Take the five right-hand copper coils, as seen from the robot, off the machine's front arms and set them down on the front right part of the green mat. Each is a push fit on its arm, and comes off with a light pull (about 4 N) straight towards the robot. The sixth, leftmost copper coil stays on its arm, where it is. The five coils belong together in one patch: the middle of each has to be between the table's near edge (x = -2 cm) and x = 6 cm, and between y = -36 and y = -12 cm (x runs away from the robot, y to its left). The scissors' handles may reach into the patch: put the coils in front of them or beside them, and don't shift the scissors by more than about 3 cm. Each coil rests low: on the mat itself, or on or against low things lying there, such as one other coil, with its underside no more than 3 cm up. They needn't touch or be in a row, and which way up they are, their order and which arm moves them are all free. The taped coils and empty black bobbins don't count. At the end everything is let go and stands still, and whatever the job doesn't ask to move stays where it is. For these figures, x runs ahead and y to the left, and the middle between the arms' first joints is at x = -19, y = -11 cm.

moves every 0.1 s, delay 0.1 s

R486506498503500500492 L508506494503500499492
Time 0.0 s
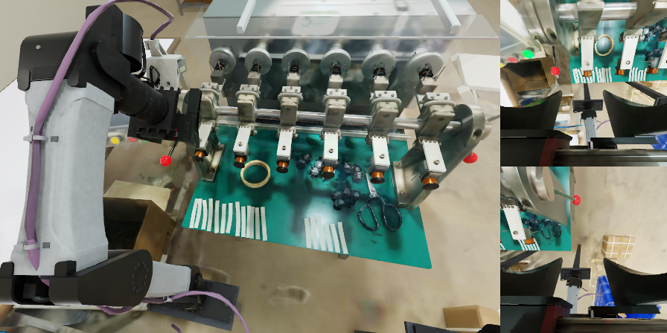C556 R625594300510588547599497484087 L452592332514588546597497478087

R473511495506500499492 L516511487506500499492
R473508493506500499495 L515507487506499499495
R472505491508503499488 L516504485509498499489
R470508495510504499489 L518507488510497499489
R463515494509504499494 L522514485510497499493
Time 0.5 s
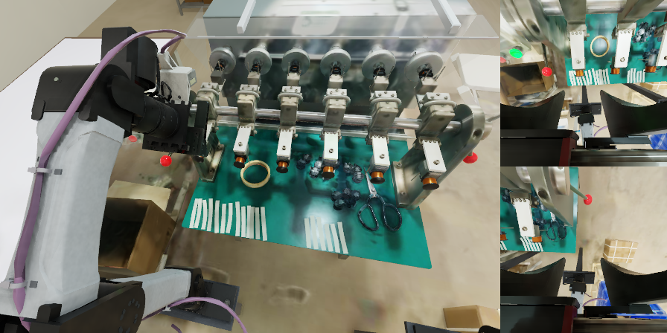C556 R614599299509584553599497488072 L458597328516584551597496476072

R476509494507505499500 L514508489507496499500
R479510496507506499488 L513509491507495499489
R476512501509506499488 L517511495509495499489
R467517500509505499493 L522516492509496498494
R480510499507506499500 L512509494507495499500
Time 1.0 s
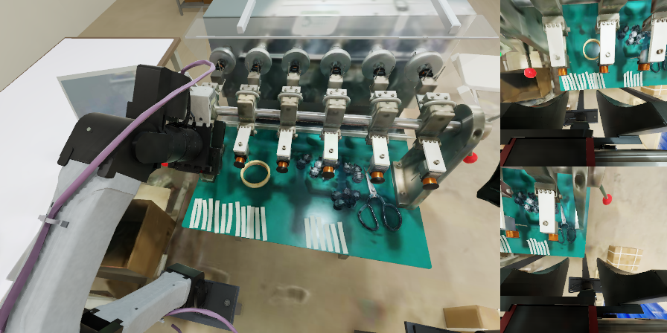C556 R600605299509578562599497490058 L468603323518579559597497474058

R483510502508508499492 L511509497508494499492
R482511506510508499492 L514510501509494499492
R478513505509506499500 L515512499508495499495
R483511504508507499500 L511510500508494499500
R493505503507507499500 L505504501507494499500
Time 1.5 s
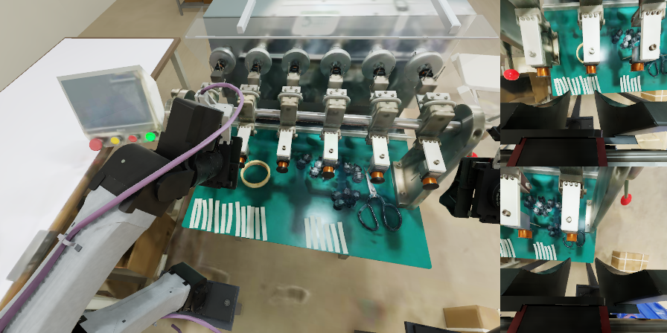C556 R588611301510573568599497489051 L476610321518573566597498475051

R497503505506506499500 L503502503506495499500
R497503507506505500500 L503501506505496499500
R495504507505503500500 L504502506505497499500
R496505506504503499500 L504502505504498500500
R496505506503502499500 L504502505504498500500
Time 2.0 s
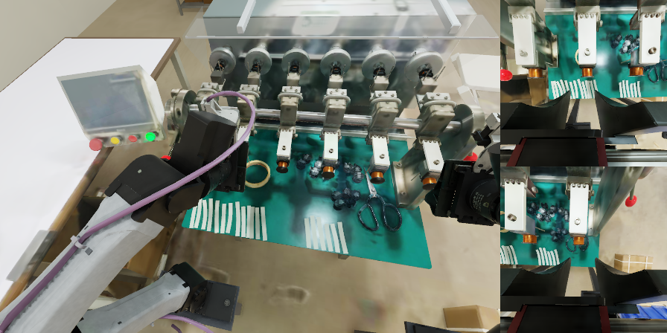C556 R585614303513569572599498485051 L478613322517570570598498478051

R497505506503502499500 L504502505504498500500
R496506505502502499500 L504502505503498500500
R496506505502502499500 L504503504503498500500
R497504504502502499500 L503501504
R499503503 L501501503
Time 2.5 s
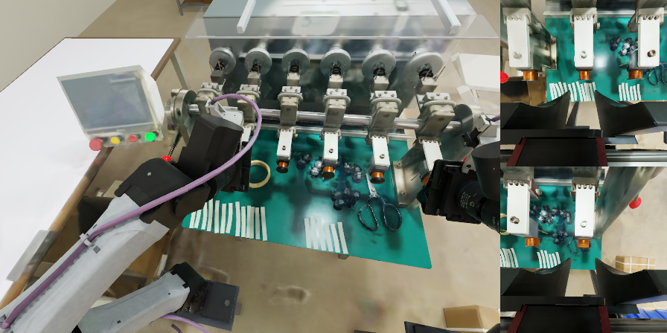C556 R583616305513567573599498484051 L480614323517568572598498479051

R501501502 L501499503
L501499503
L501499502
L501499502
hold
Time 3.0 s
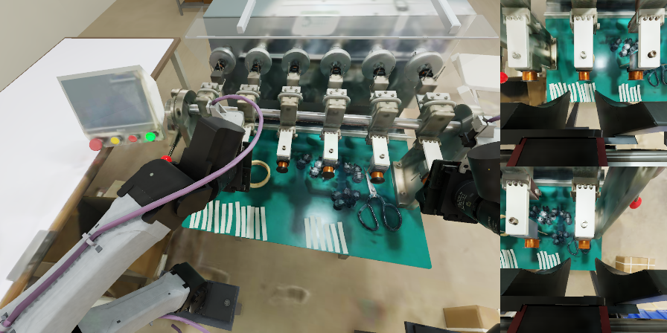C556 R583616306514567573599497484051 L480614324516567572598499479051

hold
hold
hold
hold
R502502509 L504504511
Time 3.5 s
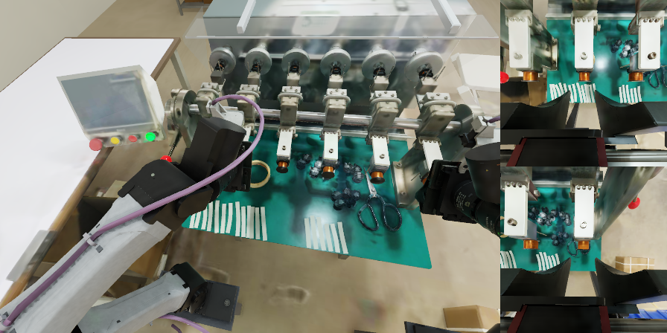C556 R583616306515566574598497483051 L480614324516566573598499480051

R504505517 L506507519
R505507516 L505508517
R505508512497498499500 L502509513498502501500
R503506511497497500500 L502504512
R501504508498497500500 L501502508
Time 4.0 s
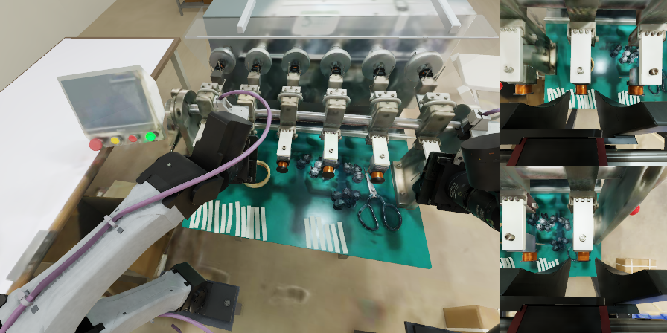C556 R584617312517565575598497480051 L483616330515566574598498482051

R500503504498497500500 L501502503498503501500
R499500501499497500460 L500500501499503501460
R500500501499498501460 L500499501499502500460
R500500501499498501476 L499498501500502500475
R499500501499498501482 L501498500500502500483
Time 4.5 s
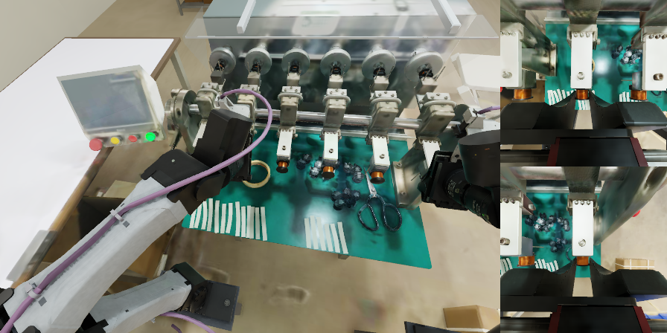C556 R585618313517565574598496481026 L483617331514566573598499481026

R499500501499498501482 L501498500500502500483
R499500501499498501482 L501498500500502500483
R498500497 L500498496
R498500494 L499498493
R498500494 L499498493
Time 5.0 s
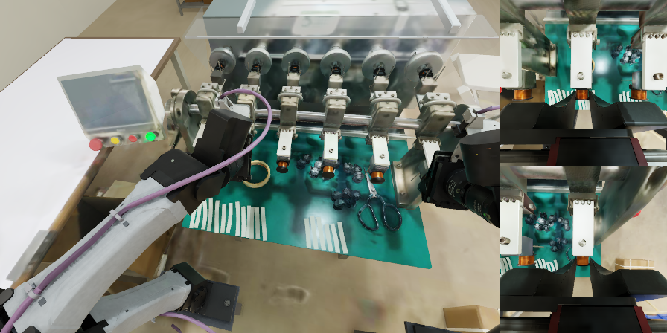C556 R585618313516565574598496482026 L483617331515566573598499481026

R498500491 L498498491
R497500488 L497498488
R497500486 L497498486
R497500484 L497498485
R497499486 L497499487
R498498489 L497501489
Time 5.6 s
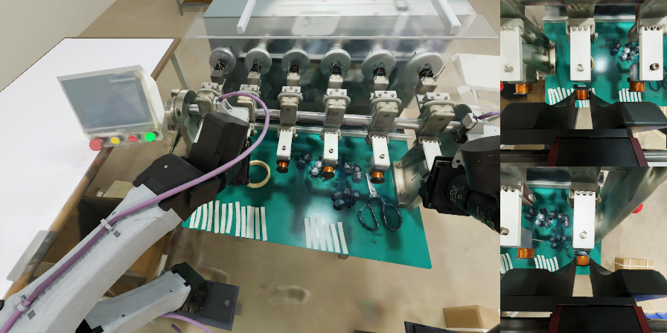C556 R584619309515566573599496484026 L482616328517566573598499478026

R500497493 L497501493
R501498495 L497501495
R502498495 L497501496
R502498495 L497501496
R502497496 L497501496
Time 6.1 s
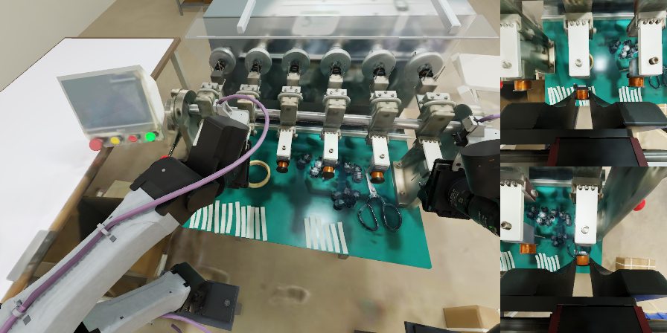C556 R583619308514567573599497484026 L482617327517567572597499477026

R502497497 L497500498
R502498499 L498500499
hold
hold
hold
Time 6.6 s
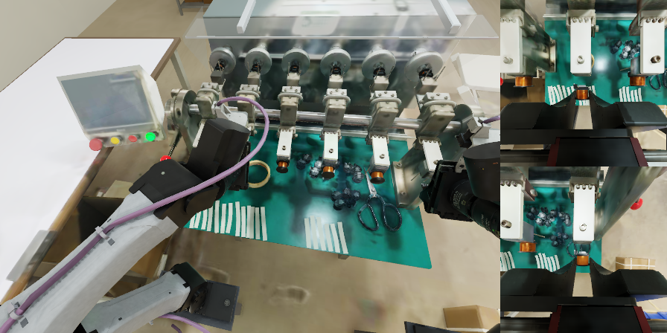C556 R584618307515566574599497483026 L482617326516566573598499480026

hold
hold
R499501491 L508502488499504500490
R498502483499499500490 L516503477499507500490
R501506479 L526505474499508500490
R503509480500499501490 L532506479500507499490
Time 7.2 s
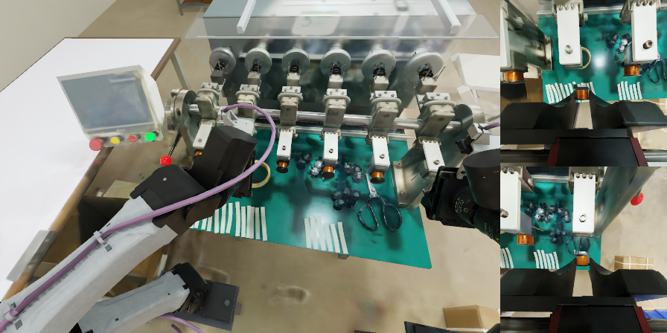C556 R583619303514567573599496484026 L485618321520567571596500473026

R505513480 L534508482499506500490
R506517483499498500490 L535512485498505501490
R506519487 L537512487499505501490
R506521489498498500490 L539510488500505500490
R505521492498497501490 L541508490500506499490
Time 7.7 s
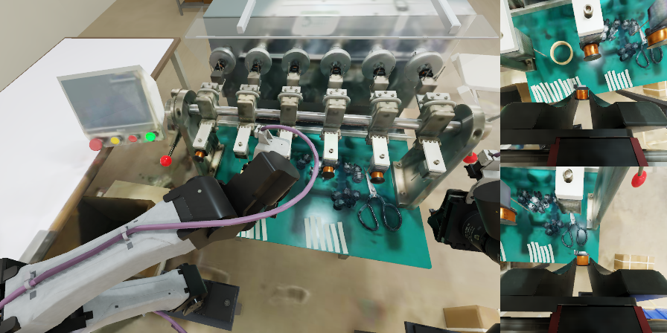C556 R586625295513567573599496485026 L500622311528570566592501460026

R504523494498496501490 L541508491500506498490
R504524495498496501490 L542507492500506498490
R503525495498495501490 L543506492500507498490
R503525496498495501490 L544506492500507498490
R502525497497495501490 L546504492500508497490
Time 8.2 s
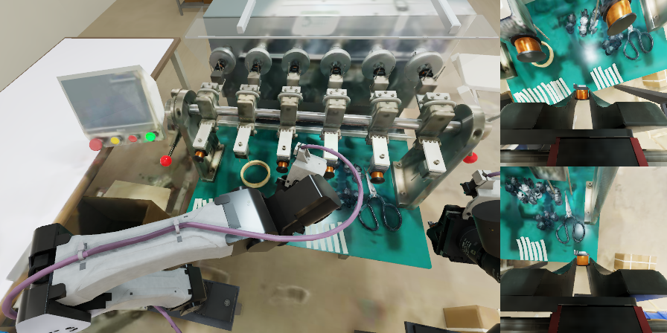C556 R589635292512568572599497487026 L515630306533572561587502450026

R501526498497495501490 L548504493500508496490
R500527498497495501490 L548507493500508496490
R500527498497494501490 L547509491499509497490
R500526498497494501490 L546512491499510498490
R500526499497494501490 L546514491498511498490
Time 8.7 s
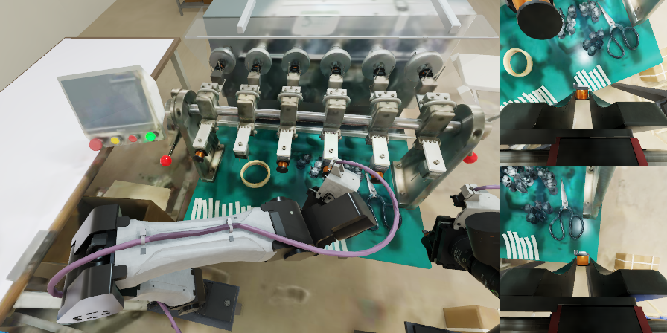C556 R591645291510570571599497490026 L530638302539572557581502442026

R499526499498494501490 L545516492498512498490
R498527499497494501490 L543520492499513499490
R498527498497495501490 L541523492499513499490
R498527499497495501490 L539525492499513499490
R498527499498495501490 L533528493499511499490
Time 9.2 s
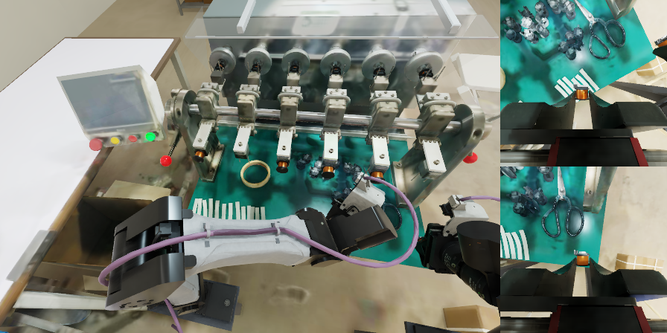C556 R591656290507570571600497493026 L544649299546572551574500433026

R498526499497496501490 L527529494499508500490
R499524498497496500490 L520528495499507501490
R499520498497497500490 L515527496499505501490
R499514498498497501490 L512519497499505501490
R498511499498497501490 L507519496499504502490
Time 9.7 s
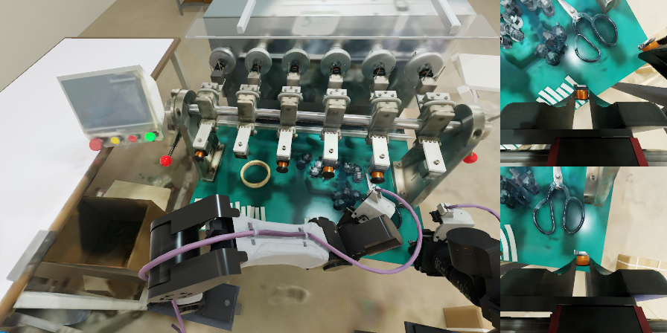C556 R592664290506571571600497495026 L552659298551572548570498428026

R498509500499498501490 L505519497500504502490
R497510500498498501490 L505519497500503501490
R498510499498498501490 L502519497499503502490
R498509500 L501519498499503503490
R498508500 L502517498499503502490
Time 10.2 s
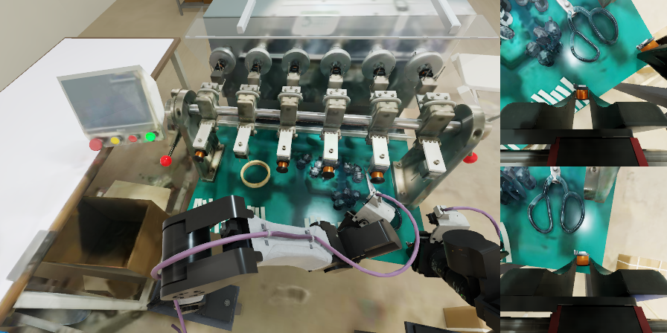C556 R592667290506571570600497495026 L554663298551572547569498428026

R498508500 L502517498500503502490
R498507499 L501516498500503502490
R498506499499498501514 L501514498499503502521
R498504500499498501513 L501511498499502502521
R498503500499498501511 L501509498500502502517
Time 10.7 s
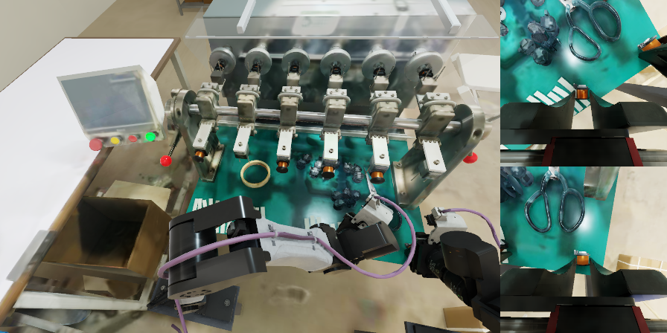C556 R592669290506571570600497495033 L554666298551572547569498428038

R498503500 L502509498500503502500
R498503500 L501509498500502502500
R498502499 L501509499
R499502499 L501507499
R499502499 L501504499
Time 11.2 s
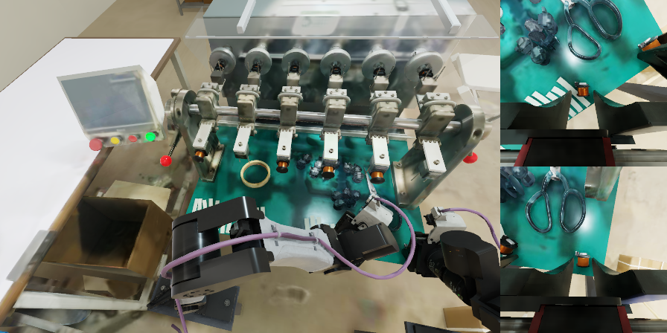C556 R591669290505571570600498496038 L554668297551572547569499427046

R500502499 L501504499
R500502499 L501504499
R500502498 L500504499
R500501498 L500503499
R500501498 L500503499
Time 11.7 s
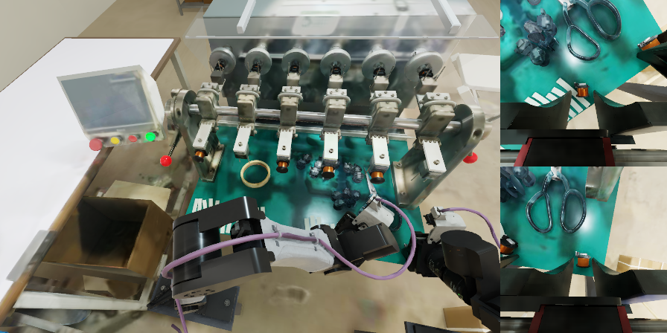C556 R591669291504571570600498496038 L554668298551572547568500426046

R500501498 L500503499
R500501498 L500503499
L500503499
L500503499
L500503499
R500502499 L500503499
L500503499
L500503499
R500494496 L497496496
R500488492 L494488494
R498468493 L491466493
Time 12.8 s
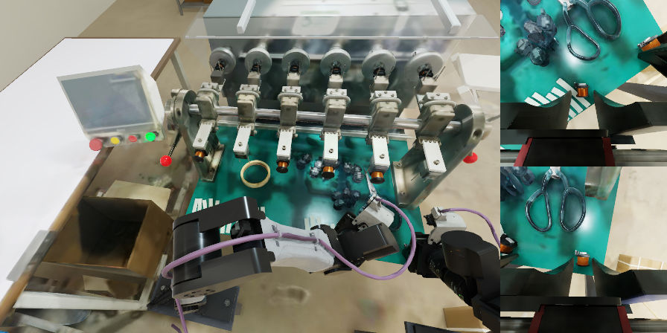C556 R592669289504572569600498496038 L554668297551572547568500426046

R495447500503500501500 L490444494499498499500
R481432516509502502512 L480431503501491494500
R467425528514504503512 L475423511503485488500
R464437529514506503507 L471431517505482487500
R469451525512510502500 L466447520505481489500
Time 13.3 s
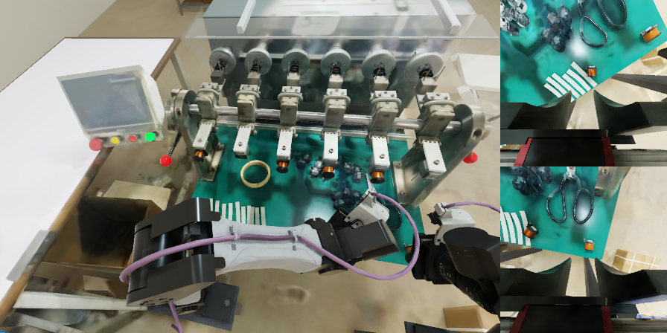C556 R585655285502576565600496501049 L543654295544576547571503429047

R471457524511511502500 L460463520504482493500
R480463522511510503500 L468477517503485496500
R479463524512509504500 L469475518504485495500
R475462523511508503500 L465474518504485495500
R467459526511507503500 L457470521505483494500
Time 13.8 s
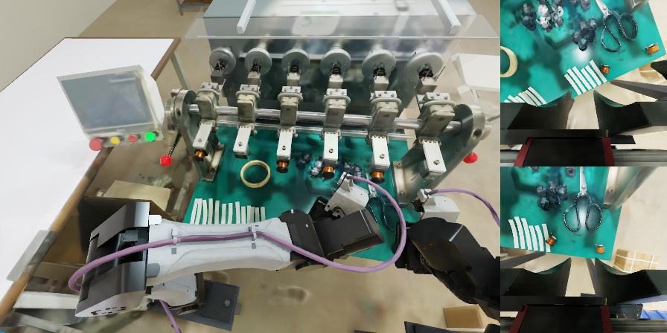C556 R576648289508575566600493496049 L532644298539574555580502441047

R475465523511507504500 L469473518505486493500
R477464524511507504500 L469473519505486494500
R476462526510507503500 L464475521504485496500
R469457530510506503500 L458472524504483496500
R476464524510505504500 L470475519504487495500
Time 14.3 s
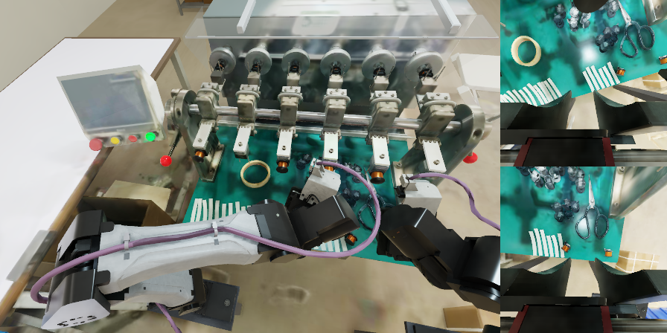C556 R566641294512573567599492491049 L519637304531572562588502453047

R478457529510506504500 L470467525505485495500
R478449536510506503500 L465459533505482495500
R480442542511506504500 L473446539506480493500
R490444540511506503500 L488435539508481490500
R499458529509505502500 L497449526508487491500
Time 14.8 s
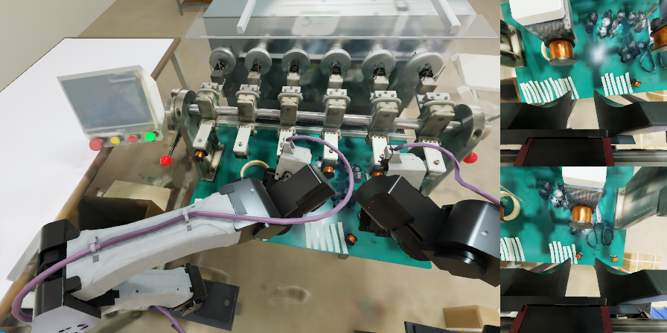C556 R558629304513571569599494487049 L507628313518572567595504470047

R500470520508503501500 L497470516506491494500
R500480512507502500500 L494483508504494497500
R500481511507502500500 L495484507504495496500
R500481511507502500500 L495482507504495496500
R500481511507502501500 L495482507504495495500
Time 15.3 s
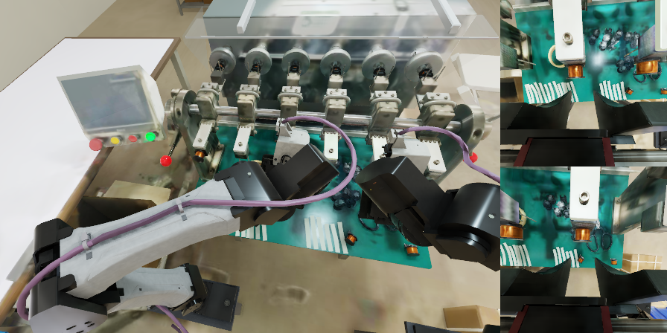C556 R558624308514569571599495485049 L508623317516570570597502475047

R500484509505501501500 L496483506504496496500
R500490506504501500500 L497488504503498497500
R500494504 L498491501502499497500
R499497502 L498495500
R499498501 L500498500
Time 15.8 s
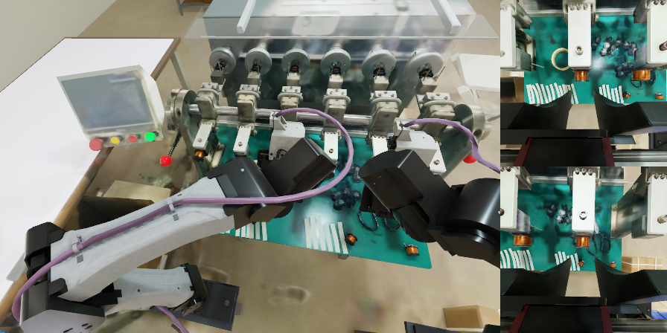C556 R558620310516566574598496483049 L507619319516567573598500479047

hold
hold
hold
R502498511 L502498511
R504495520 L503496519
R505497519 L506497519
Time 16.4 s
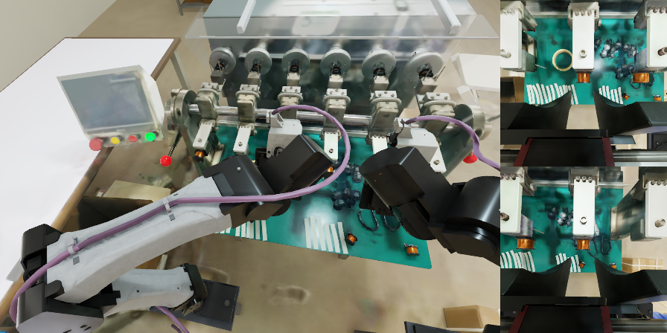C556 R558619313516564575598497482050 L506617321515566574598498481047

R502500513497498500500 L508503513498504503500
R500502510497497501500 L508505511498505503500
R498502507497497501500 L507505507498504502500
R498503502497497501500 L506505503498504502500
R497503499497497501460 L506505500498504502462
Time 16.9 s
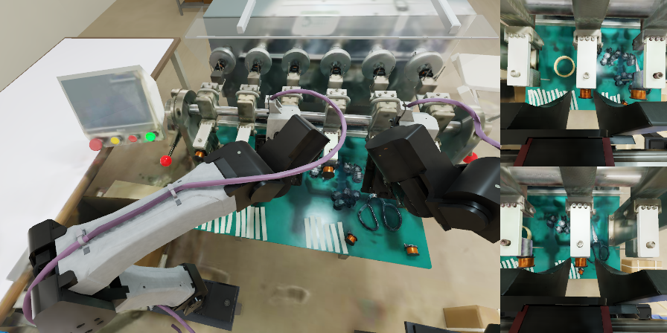C556 R560617319517564575598496481050 L507616327515565574598498482047

R497504499498498501460 L506506500498504502462
R497503499498498501476 L502506500499503503478
R500503498498499500482 L500506501499502504482
R500503498498499500482 L500505500499502504482
R500503498498499500482 L500505500499502504482
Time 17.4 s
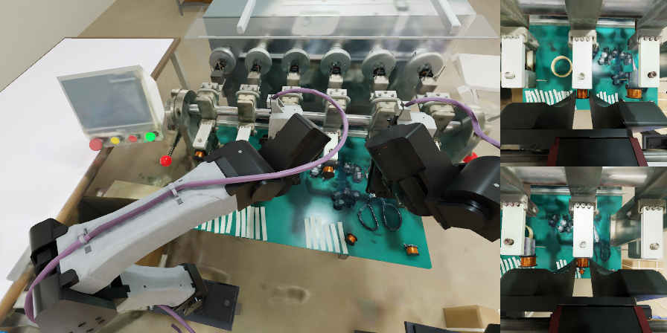C556 R559617319516565575598497482026 L508616326517566574598496481027

R499503494 L499505497500502504490
R499503490 L498505493500501503490
R499503491 L498505493500501503490
R499503489 L496505491
R499503486 L496505488
R498502484 L495505486
R497502482 L495505484
